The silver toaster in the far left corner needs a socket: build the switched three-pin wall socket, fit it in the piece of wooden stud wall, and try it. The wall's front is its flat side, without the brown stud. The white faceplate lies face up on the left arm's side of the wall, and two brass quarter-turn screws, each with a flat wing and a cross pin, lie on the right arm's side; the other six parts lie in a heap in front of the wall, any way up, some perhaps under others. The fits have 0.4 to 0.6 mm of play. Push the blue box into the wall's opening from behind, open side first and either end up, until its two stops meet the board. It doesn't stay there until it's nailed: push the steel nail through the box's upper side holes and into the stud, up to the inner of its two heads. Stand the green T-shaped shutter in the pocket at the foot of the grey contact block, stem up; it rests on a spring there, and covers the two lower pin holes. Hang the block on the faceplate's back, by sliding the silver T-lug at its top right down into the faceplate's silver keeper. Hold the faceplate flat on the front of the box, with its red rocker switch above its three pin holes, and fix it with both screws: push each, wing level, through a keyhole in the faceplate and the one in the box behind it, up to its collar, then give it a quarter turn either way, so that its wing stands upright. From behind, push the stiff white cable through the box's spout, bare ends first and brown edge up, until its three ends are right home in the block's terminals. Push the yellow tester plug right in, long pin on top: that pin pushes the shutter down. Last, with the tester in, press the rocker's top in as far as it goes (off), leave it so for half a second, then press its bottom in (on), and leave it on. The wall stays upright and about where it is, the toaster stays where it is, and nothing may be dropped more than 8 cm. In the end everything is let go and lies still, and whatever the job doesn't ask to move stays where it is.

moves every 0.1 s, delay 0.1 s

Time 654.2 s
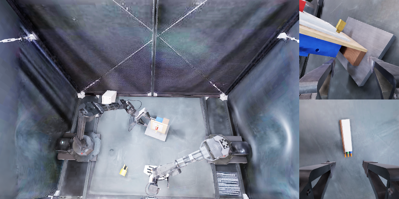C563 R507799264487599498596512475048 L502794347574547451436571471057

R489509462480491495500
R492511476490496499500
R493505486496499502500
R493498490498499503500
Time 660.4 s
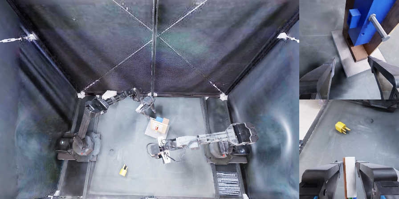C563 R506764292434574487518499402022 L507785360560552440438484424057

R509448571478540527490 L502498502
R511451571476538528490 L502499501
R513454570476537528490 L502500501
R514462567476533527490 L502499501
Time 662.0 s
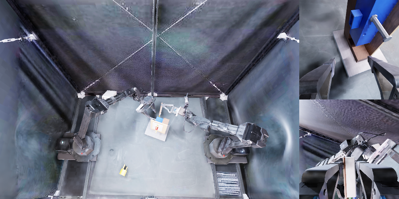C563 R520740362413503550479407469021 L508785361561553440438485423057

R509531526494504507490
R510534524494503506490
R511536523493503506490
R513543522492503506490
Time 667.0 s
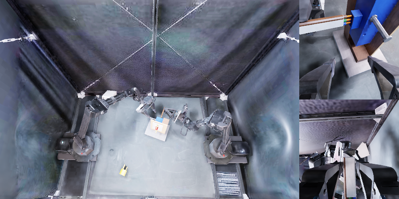C563 R527778371418498557504400502021 L508785361561553440438485423057

R501500503
R501499501
R500499500
hold
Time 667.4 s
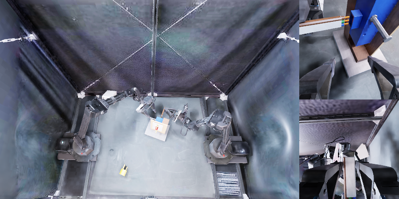C563 R528778371419499558503400502021 L508785361561553440438485423057

hold
hold
hold
hold
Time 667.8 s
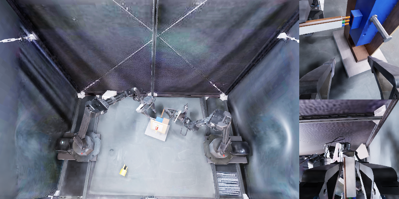C563 R527778371419499558503400502021 L508785361561553440438485423057

hold
hold
hold
hold
hold
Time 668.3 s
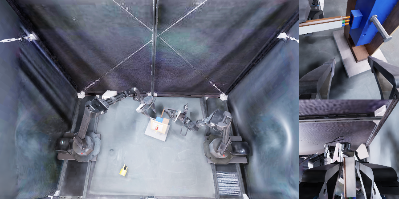C563 R527778371419499558503400502021 L508785361561553440438485423057

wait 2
R500501500
R500501499
R499500497
R499500497
R498499496
R498499495
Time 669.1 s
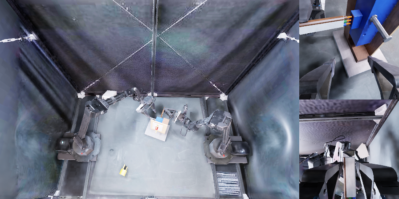C563 R527778370419499558503400502021 L508785361561553440438485423057

R499500495
R498499495
R499500496
R499499495
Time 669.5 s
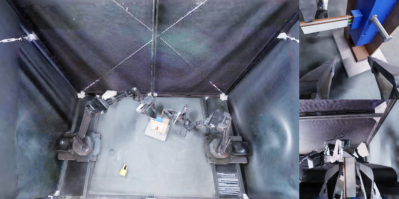C563 R526778369419499558503400502021 L508785361561553440438485423057

R499499495
R499500495
R499499496
R499499496
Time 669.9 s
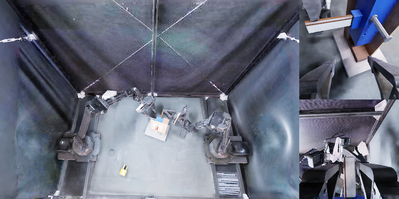C563 R526778367419499558503400502021 L508785361561553440438485423057

R499499496
R499499497
R499499497
R499499498
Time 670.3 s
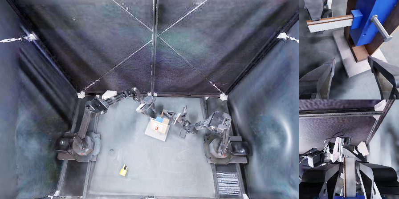C563 R526778367419499559503400502021 L508785361561553440438485423057

R499499498
R499499498
R499499498
R499499498
R499499498
R499499498
R499499498
R499499498
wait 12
R500500500
R500500501
R501500503
R502500506
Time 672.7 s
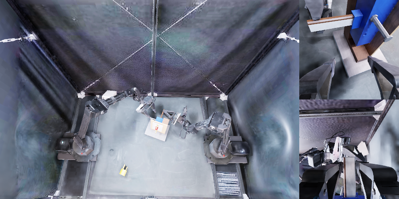C563 R526778366419499559503400501021 L508785361561553440438485423057

R503501508
R504501510
R504501511
R505501511
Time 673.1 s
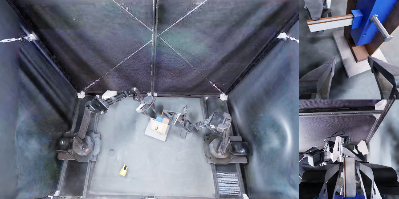C563 R526778366418499557502400501021 L508785361561553440438485423057

R504501511
R504501511499503500490
R504501511499503500490
R504501511499503500490
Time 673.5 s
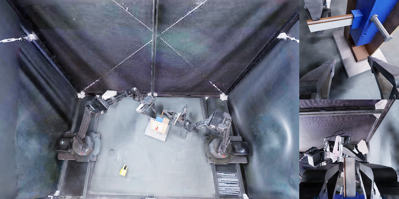C563 R526778366417499556502400501021 L508785361561553440438485423057

R504500511500503500490
R504500510500503500490
R505500509500503500490
R504501508
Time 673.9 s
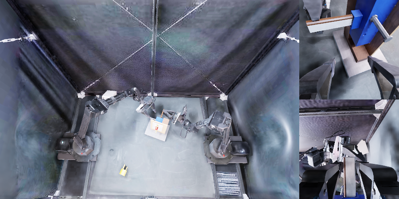C563 R526778367417499556502400502021 L508785361561553440438485423057

R503501506
R502501504
R501501503
hold
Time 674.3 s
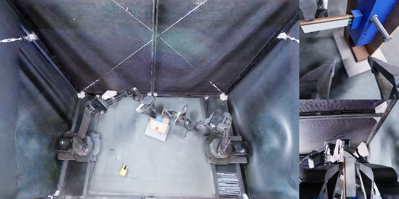C563 R526778369418499558503400501021 L508785361561553440438485423057

R500502499
hold
R500502499
R500502499
R500502499
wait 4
R499501499500498500490
R499501498
R499500496
R498500495
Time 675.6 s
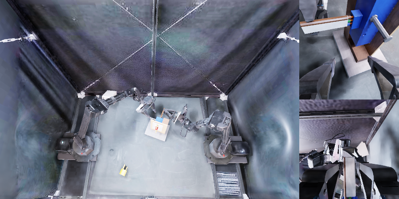C563 R526778369418499557503400501021 L508785361561553440438485423057

R498500494
R497500494
R498500494
R498500495
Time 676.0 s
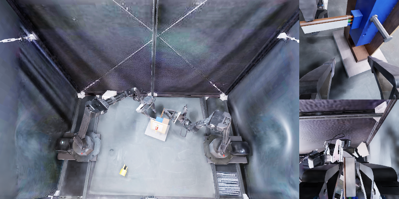C563 R526778369418498558503400501021 L508785361561553440438485423057

R498500495
R498500495
R499500496
R500500497
hold
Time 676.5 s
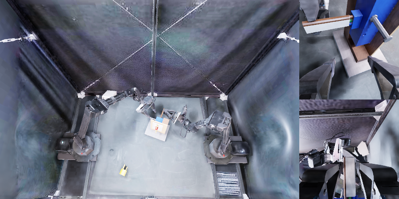C563 R526778368418498557503400502021 L508785361561553440438485423057

hold
R499499498
hold
R500500498
R499500497
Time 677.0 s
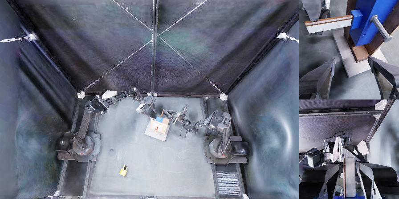C563 R526778367418499557503400502021 L508785361561553440438485423057

R499500497
R499500497
R499500497
R499500497
